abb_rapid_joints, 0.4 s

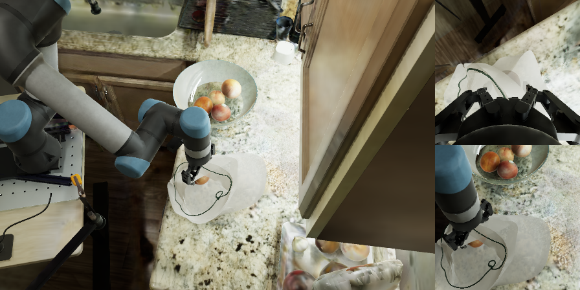R joints -214 -69 109 -131 -90 -169, 532 -197 47, 0 0 -100, 71 70 0, 75. Camera 490 -757 1121, 9 52 -85, 98 -18 0
MoveAbsJ [-213.9,-68.9,109.5,-130.6,-90.0,-168.7], vmax, fine, tool0;
g_MoveTo 75.4;

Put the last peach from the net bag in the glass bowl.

MoveAbsJ [-213.9,-67.5,110.2,-132.6,-90.0,-168.7], vmax, fine, tool0;
g_MoveTo 73.9;
